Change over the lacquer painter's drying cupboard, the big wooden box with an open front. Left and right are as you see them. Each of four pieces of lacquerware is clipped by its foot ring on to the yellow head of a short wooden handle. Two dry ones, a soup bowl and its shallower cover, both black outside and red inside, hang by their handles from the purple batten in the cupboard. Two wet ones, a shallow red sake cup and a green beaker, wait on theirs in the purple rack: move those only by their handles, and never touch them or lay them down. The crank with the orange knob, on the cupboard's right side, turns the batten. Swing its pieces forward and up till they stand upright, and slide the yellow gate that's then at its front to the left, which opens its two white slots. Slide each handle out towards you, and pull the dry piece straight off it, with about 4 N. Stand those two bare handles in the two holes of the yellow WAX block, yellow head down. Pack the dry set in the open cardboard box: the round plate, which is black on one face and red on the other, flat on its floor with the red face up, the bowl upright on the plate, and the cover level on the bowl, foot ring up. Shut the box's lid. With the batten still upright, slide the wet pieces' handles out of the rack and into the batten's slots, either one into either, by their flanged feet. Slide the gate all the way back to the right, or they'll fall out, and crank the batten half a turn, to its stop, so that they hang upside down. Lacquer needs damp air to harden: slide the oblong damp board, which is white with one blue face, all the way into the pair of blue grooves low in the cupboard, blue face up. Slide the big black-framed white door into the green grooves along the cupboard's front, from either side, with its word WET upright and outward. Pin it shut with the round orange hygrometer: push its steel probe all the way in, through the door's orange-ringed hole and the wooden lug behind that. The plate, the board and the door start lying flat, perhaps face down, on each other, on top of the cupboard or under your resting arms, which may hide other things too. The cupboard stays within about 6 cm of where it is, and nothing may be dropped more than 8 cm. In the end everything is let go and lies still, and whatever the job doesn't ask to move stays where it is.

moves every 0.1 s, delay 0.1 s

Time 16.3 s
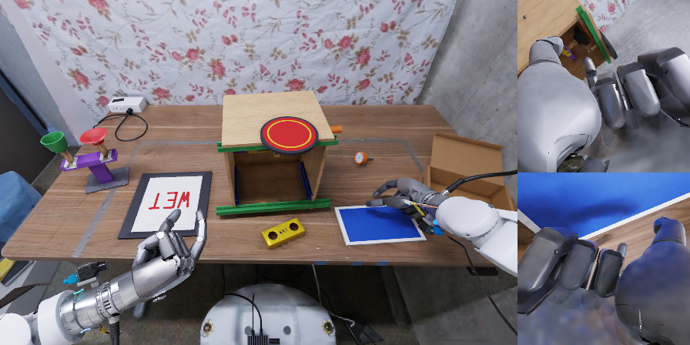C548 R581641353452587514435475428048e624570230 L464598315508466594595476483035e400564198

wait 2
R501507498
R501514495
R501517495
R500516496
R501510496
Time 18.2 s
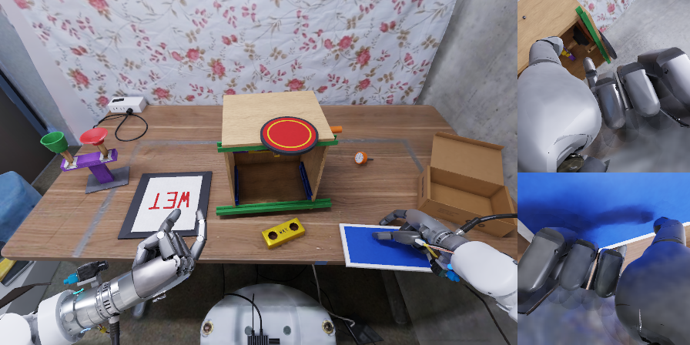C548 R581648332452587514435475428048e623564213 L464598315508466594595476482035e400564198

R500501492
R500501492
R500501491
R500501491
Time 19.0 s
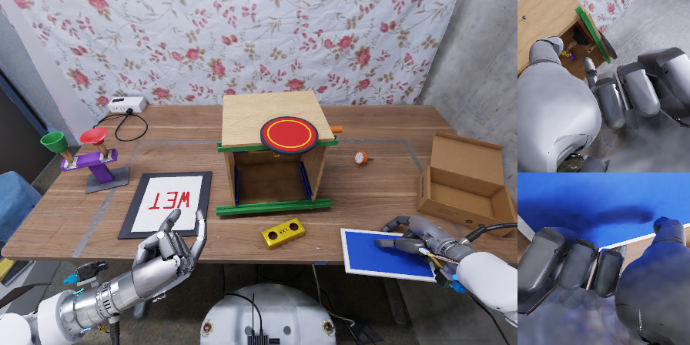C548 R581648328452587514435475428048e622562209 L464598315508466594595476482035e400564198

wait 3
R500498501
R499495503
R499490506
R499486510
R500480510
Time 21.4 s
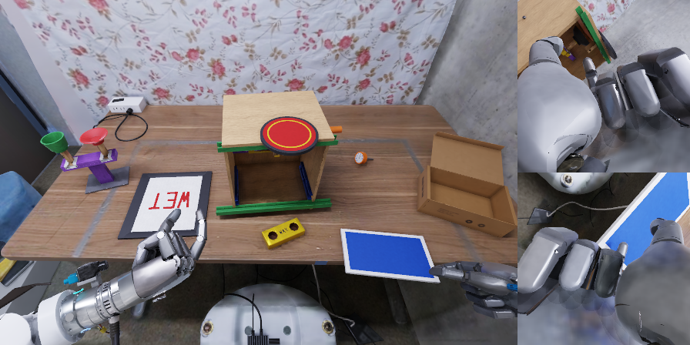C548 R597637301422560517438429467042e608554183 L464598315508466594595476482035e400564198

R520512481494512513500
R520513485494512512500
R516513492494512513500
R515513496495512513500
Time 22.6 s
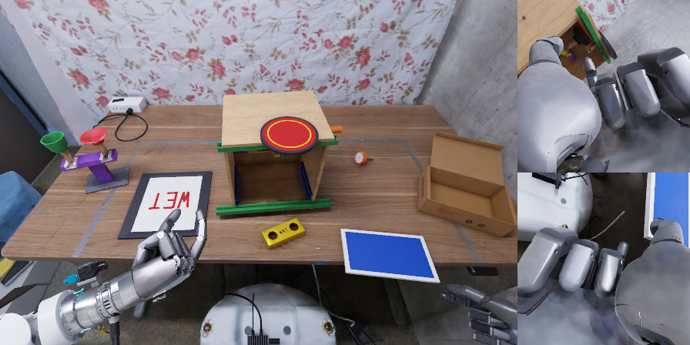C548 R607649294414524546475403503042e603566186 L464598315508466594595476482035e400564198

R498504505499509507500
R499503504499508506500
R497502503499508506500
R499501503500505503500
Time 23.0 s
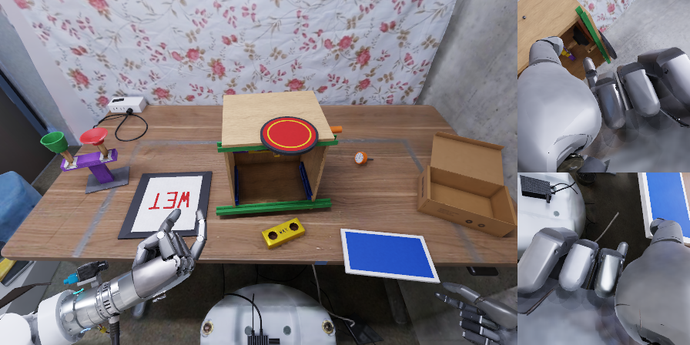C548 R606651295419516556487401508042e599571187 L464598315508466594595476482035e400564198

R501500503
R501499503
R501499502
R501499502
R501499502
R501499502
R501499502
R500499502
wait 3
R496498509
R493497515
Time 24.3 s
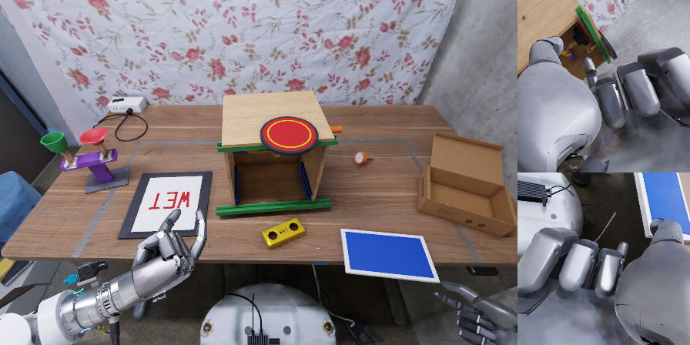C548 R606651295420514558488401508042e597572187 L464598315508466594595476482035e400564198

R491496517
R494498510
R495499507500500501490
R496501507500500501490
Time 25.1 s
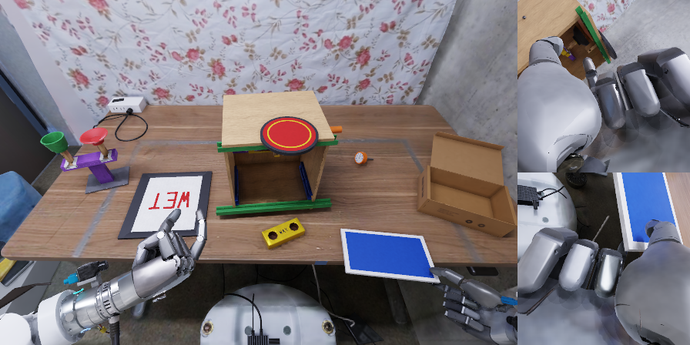C548 R602650304420513559489401507031e598576192 L464598315508466594595476482035e400564198

R497502503499500500485
R496500505
R497500503500500500487
R498500501500500500486
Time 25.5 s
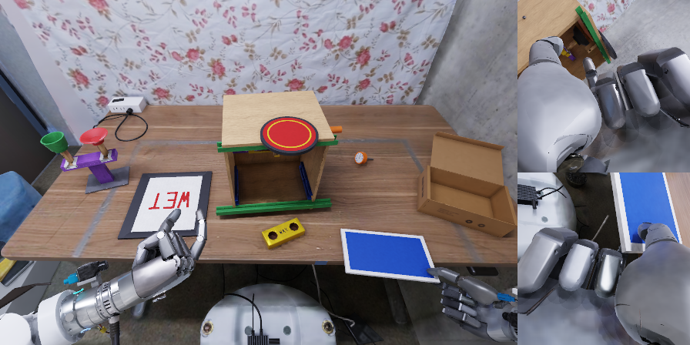C548 R602650306420514559488401508010e599577193 L464598315508466594595476482035e400564198

Re505495499
Re506495499
R500502498
R499502498
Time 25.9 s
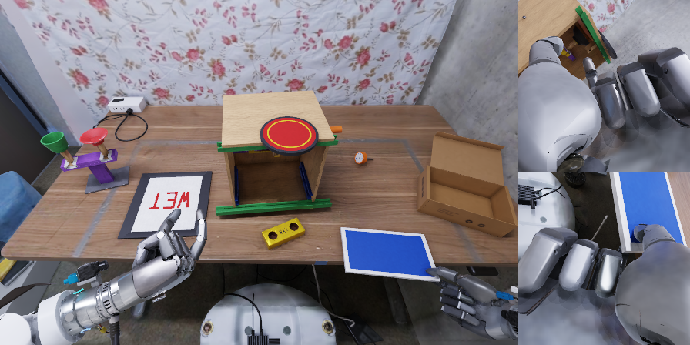C548 R601650306420514559488401507006e600576193 L464598315508466594595476482035e400564198

hold
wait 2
R499497499
R500493499
R500486498
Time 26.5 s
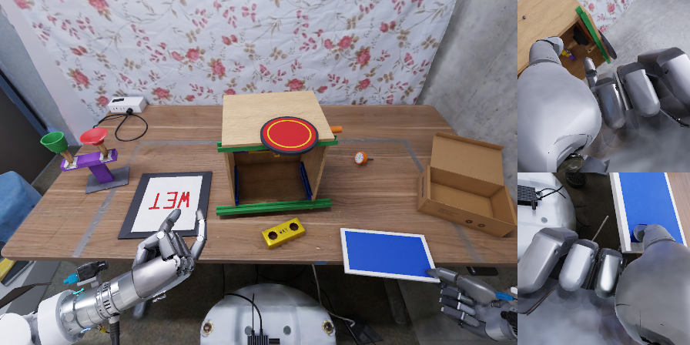C548 R601649306420514559489401508006e600575192 L464598315508466594595476482035e400564198

R501480496
R493477499504502502497e495490487
R485476503509504503497e484492481
R473483503508503503497
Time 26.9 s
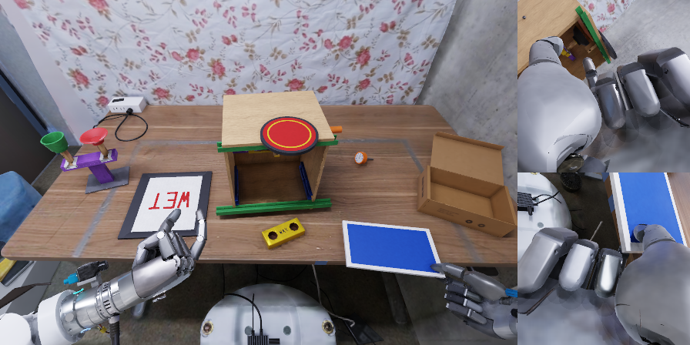C548 R599641306421510561491401504006e598573189 L464598315508466594595476482035e400564198

R465488505506501503497
R466490507505500502497
R466493506503500502497
R463495505502499501497
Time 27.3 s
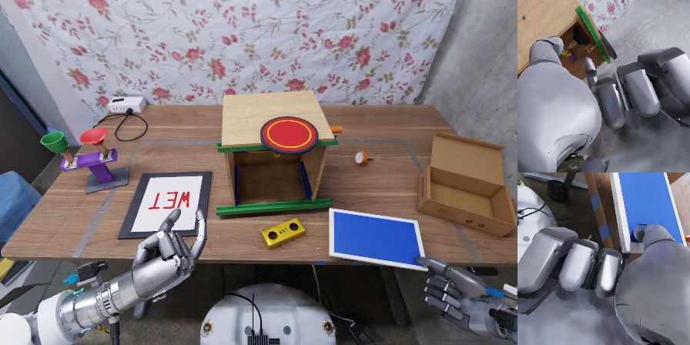C548 R589637308423502563494400496006e591574184 L464598315508466594595476482035e400564198

R463495505
R463496504501498501497
R462497503
R464497502500498501497
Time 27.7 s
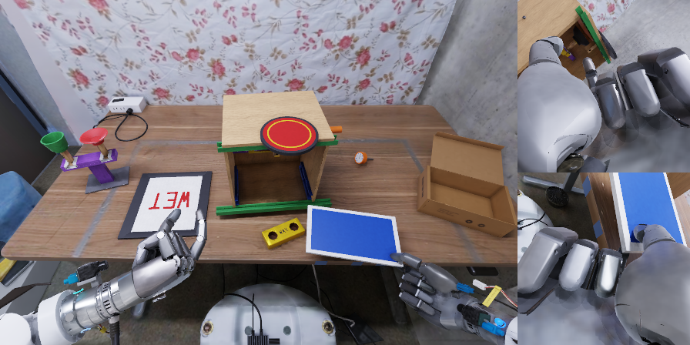C548 R574635310422501562494400494006e584575183 L464598315508466594595476482035e400564198

R463496502500497501497
R462497501499497501497
R462497501499497501497
R462497502498496500497
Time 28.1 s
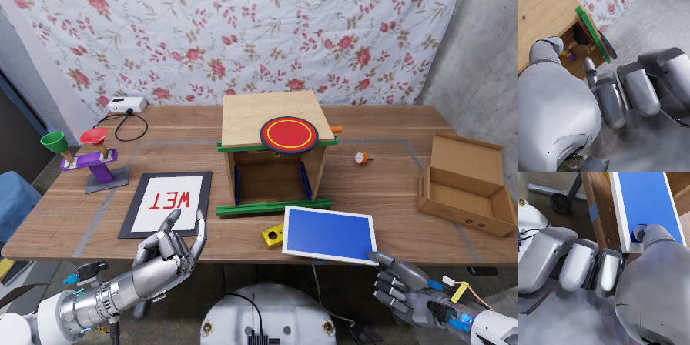C548 R560634310420501560495400495006e579577183 L464598315508466594595476482035e400564198

R461498503497495500497e498510509
R463496504498494501497e499511510
R464499508496493500497
R466501512494492499497
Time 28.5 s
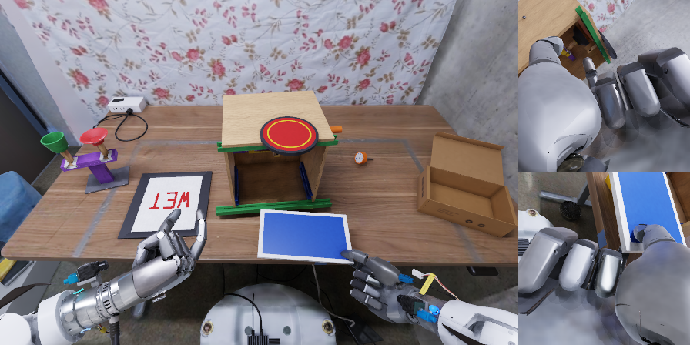C548 R546635311416505554494400500006e578581186 L464598315508466594595476482035e400564198

R470498515496492499497e509524532
R484498511499496499497e517510518
R491503510497496499497
R491505511495495499497
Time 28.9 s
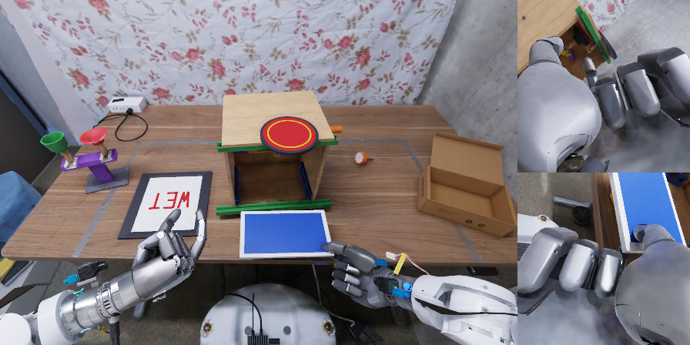C548 R537634315412509548493400504006e580588195 L464598315508466593595476482035e400564198

R493503515496495499497e524512532
R496502511498497499497e531501520
R499504508
R498503506
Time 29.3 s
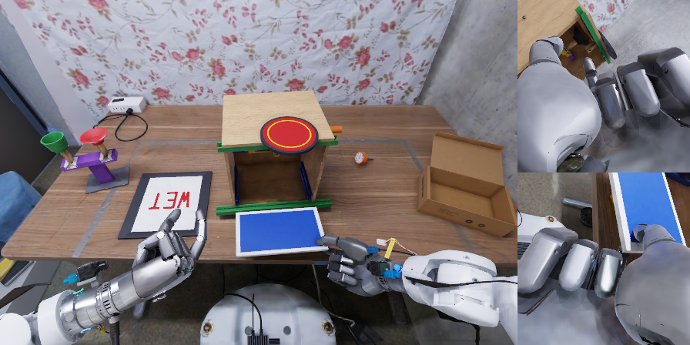C548 R534636319410512542491401510006e588592206 L464598315508466593595476482035e400564198

R499502508e515498508
R499502508e518497509
R499503507
R498503506
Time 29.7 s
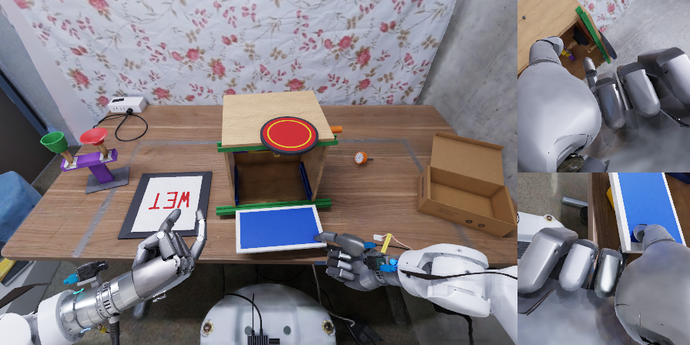C548 R534637322410513542491401510006e592591208 L464598315508466593595476482035e400564198

R499502505
R499500502
Re507497502
Re507497501
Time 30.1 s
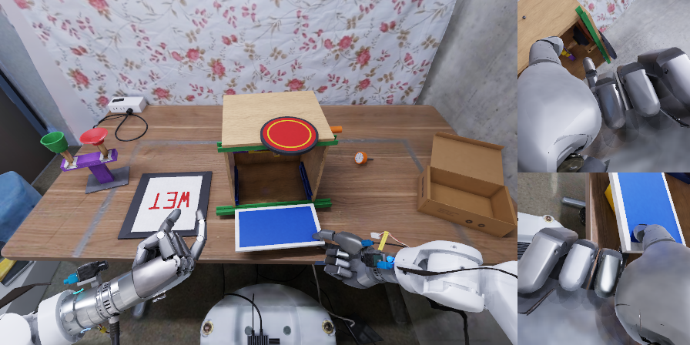C548 R533638323410512542491401510006e592592210 L464598315508466593595476482035e400564198

hold
hold
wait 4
R502500500501499502497
R503500499502499503497
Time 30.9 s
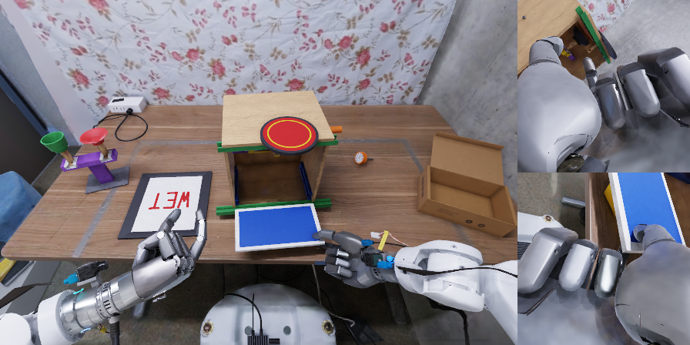C548 R533637323410511541492401510006e594591210 L464598315508466593595476482035e400564198

R505507506
R502510513
R500507515
R499504513
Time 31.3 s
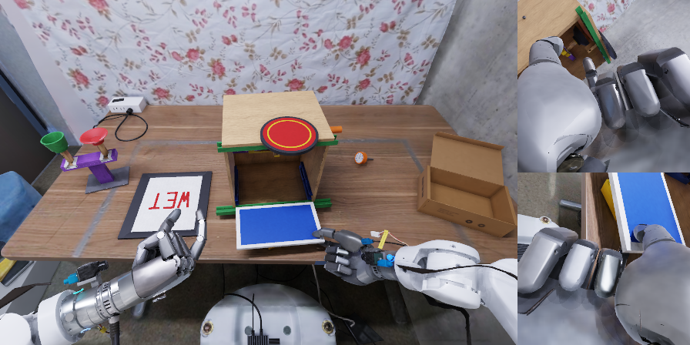C548 R534639326409509541494401508006e595592212 L464598315508466593595476482035e400564198

R500502514
R500501516
R499501519
R498501522
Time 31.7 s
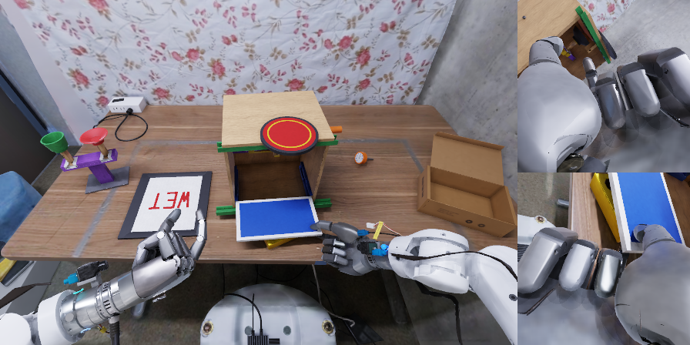C548 R533640332409509541494401508006e595594218 L464598315508466593595476482035e400564198

R499500522e506504524
R499500520e507502521
R500501517
R499501509
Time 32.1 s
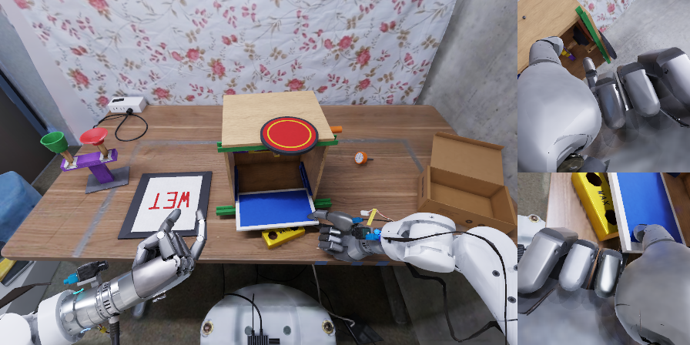C548 R532640339409509541494401508006e596595226 L464598315508466593595476482035e400564198

R500500508
R500500508
R500500509
R500501508
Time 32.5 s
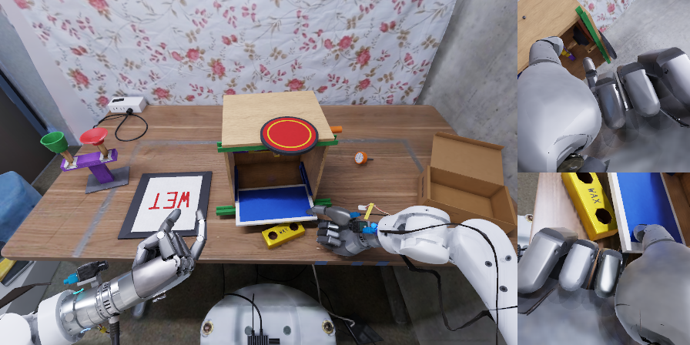C548 R532640342409509541494401508006e596596229 L464598315508466593595476482035e400564198

R500501508e506498509
R500500508e507498509
R500500507
R500500504
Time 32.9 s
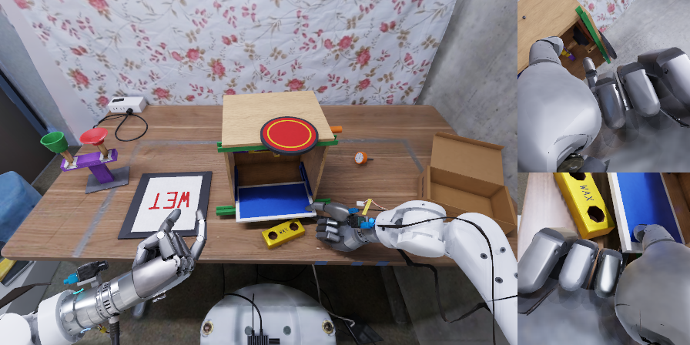C548 R532640345409509541494401508006e597596232 L464598315508466593595476482035e400564198

hold
hold
hold
R501501501500500500524
R500500500500500500524
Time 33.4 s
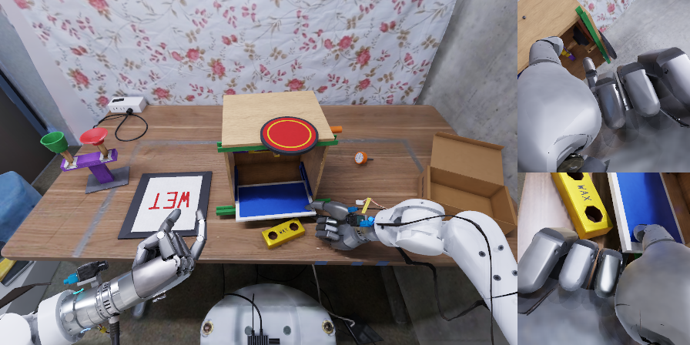C548 R532640346409509541494401508007e597596233 L464598315508466593595476482035e400564198

R500500500500500500514
hold
R503500495
R506500489
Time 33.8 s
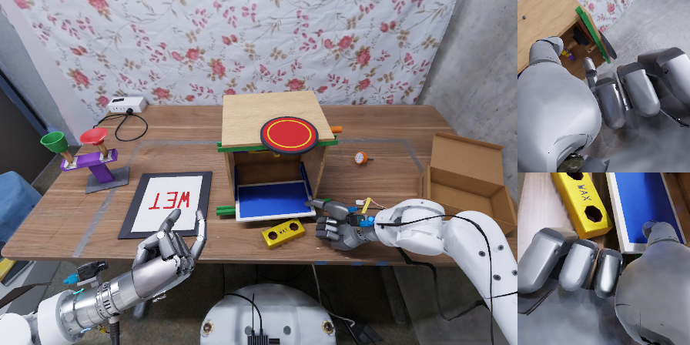C548 R532640346409509541494401508023e598596232 L464598315508466593595476482035e400564198

R510501483e512490483
R512501481e514488481
R513502479
R512501477
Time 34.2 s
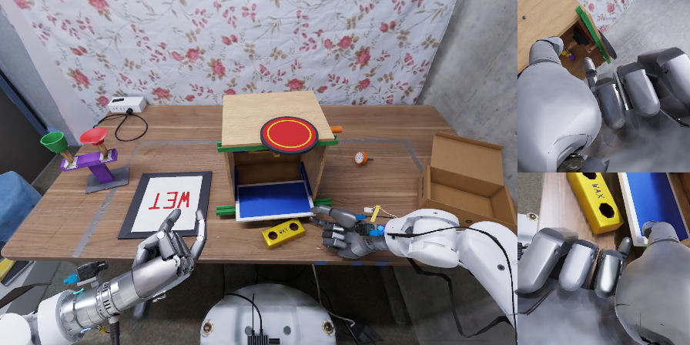C548 R535640340409509541494401508023e601592227 L464598315508466593595476482035e400564198

R508492473501496501520
R503483469503491502520
R491474471503490501539
R481469475503491501532
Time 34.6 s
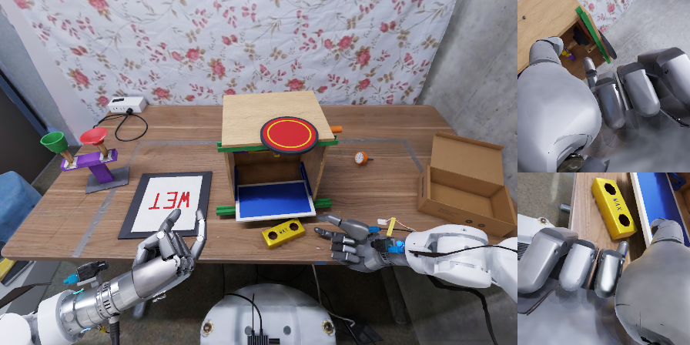C548 R537635329406506534496400505050e605587219 L464598315508466593595476482035e400564198

R471472485503493502531
R470481493502496501520
R471484497502497501508
R471490503502498501500e498506512
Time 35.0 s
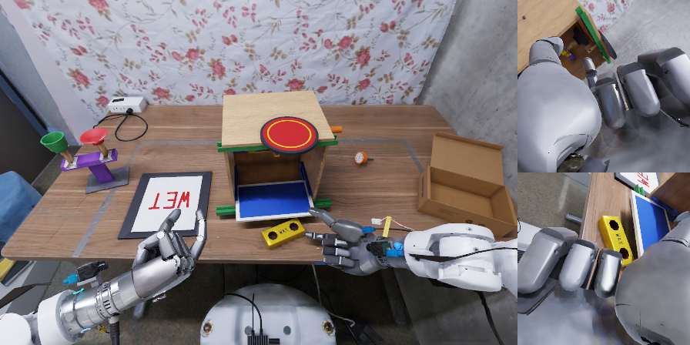C548 R526626323403503526497400502089e606587219 L464598315508466593595476482035e400564198

R473497507e498507515
R476499506500499501500
R480499504
R487500504
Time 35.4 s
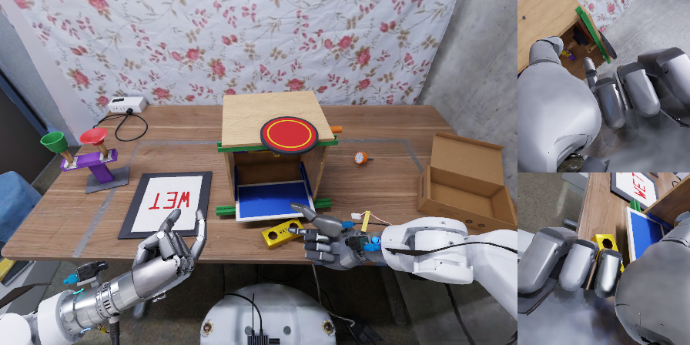C548 R518624325403502525498400501090e605589223 L464598315508466593595476482035e400564198

R490501505501500501500
R492503506
R492503505e501500506
R493502504500501500500e503499506
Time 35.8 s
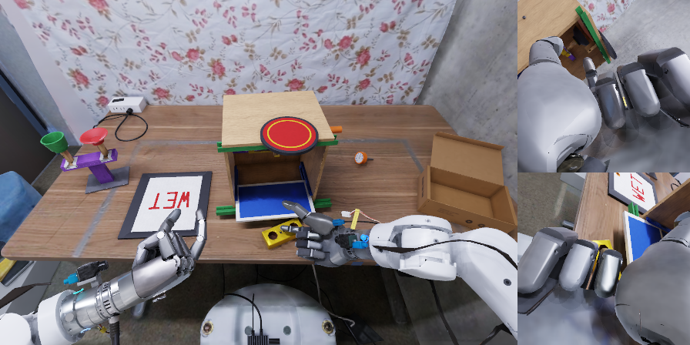C548 R513624327403501525499400500090e603591226 L464598315508466593595476482035e400564198

R494502504
R494503503
R495503504500501500500
R497501503
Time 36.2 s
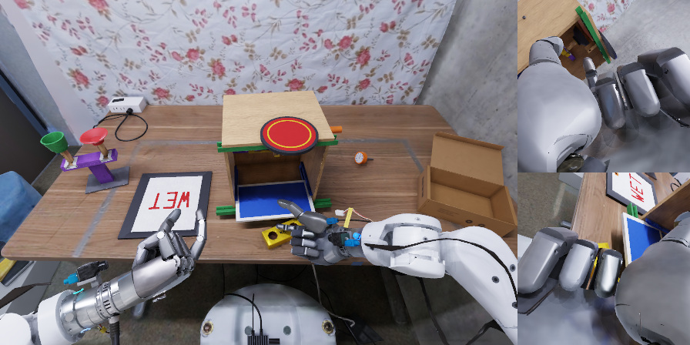C548 R511625328403501525499400500090e603592228 L464598315508466593595476482035e400564198

hold
hold
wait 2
R500501507
R500501513
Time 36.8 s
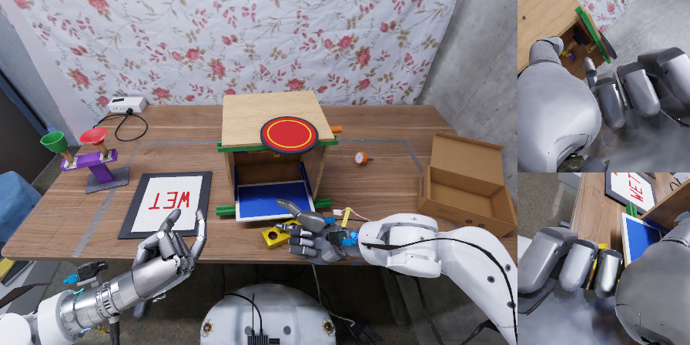C548 R510625329403501526499400500090e602592229 L464598315508466593595476482035e400564198

R500501514
R499501511
R498500513
R498499517e505499520
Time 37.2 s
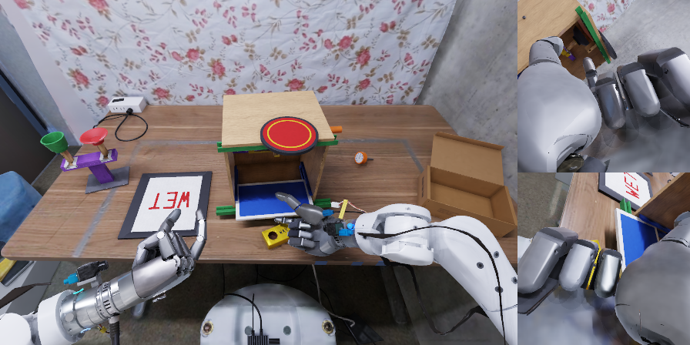C548 R510626334404501526499400500090e601593234 L464598315508466593595476482035e400564198

R499498520e506498523
R499499519
R499500512
R500500510
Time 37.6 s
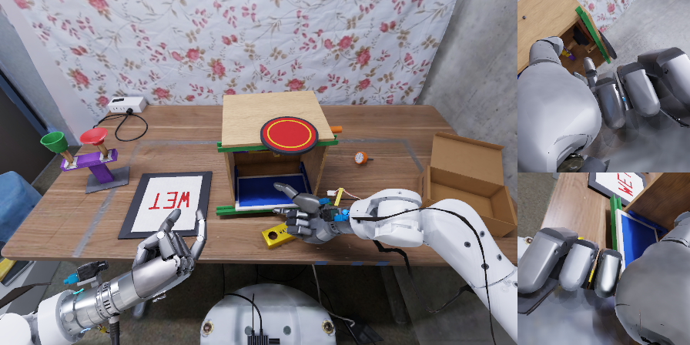C548 R509625341404501526499400500090e602593241 L464598315508466593595476482035e400564198

R499500510e505497512
R499500510e506496513
R500501509
R499501507
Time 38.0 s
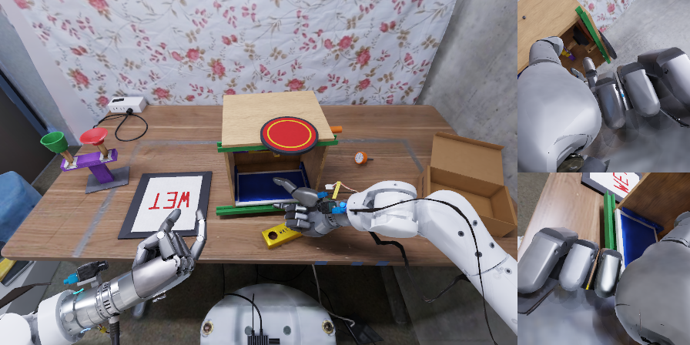C548 R509625345404501526499400500090e603593245 L464598315508466593595476482035e400564198

R500500507
R499500505
R499500504e506495507
R499500503e507494507
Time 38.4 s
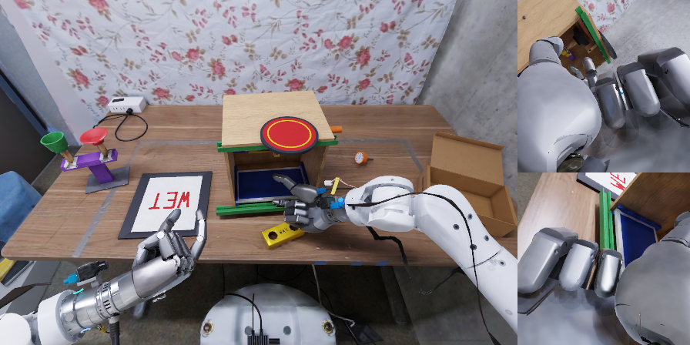C548 R508625348404501526499400500090e603593248 L464598315508466593595476482035e400564198

R500500503
R500500503
R501500502
R502500502
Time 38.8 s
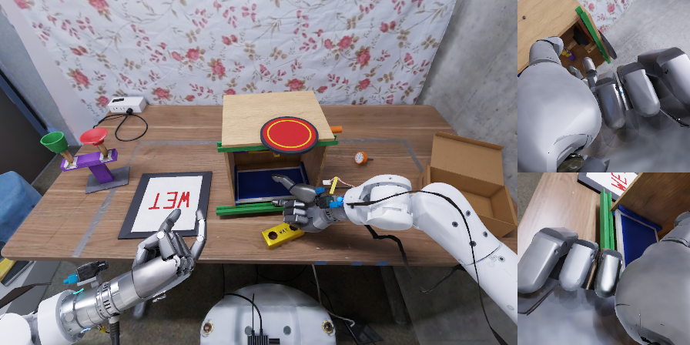C548 R508625348403501526499400501090e605591249 L464598315508466593595476482035e400564198

R502499502
R501499502
R501500502
R501500502
R502500502
R502500502
R501499502
R501499502
R502500502
R502498496
R502495490
R503490478
R503487469
R502488472e518486481
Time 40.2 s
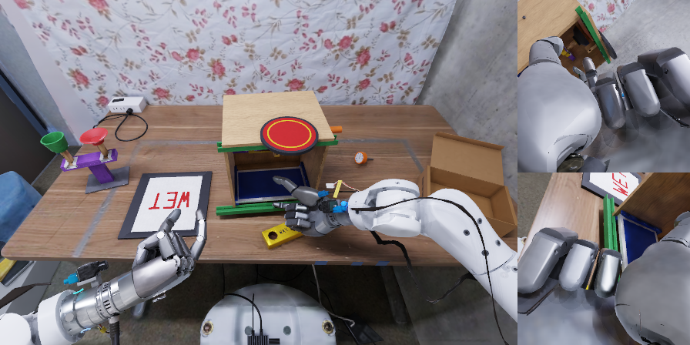C548 R509623344404501526499400500090e606591246 L464598315508466593595476482035e400564198

R502492480503497495500e520483495
R503495484506494489500
R502497483507491486500
R502497483508490485500
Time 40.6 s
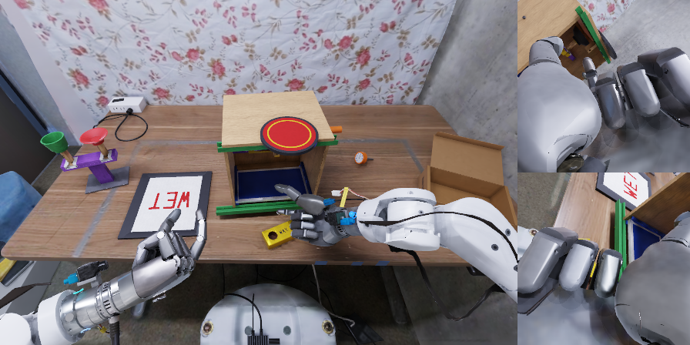C548 R510620334403509522490401495090e613585243 L464598315508466593595476482035e400564198

R504499485510490485500e518480511
R505500484510490486500e519477510
R506503484510490487500
R506505483510490487500
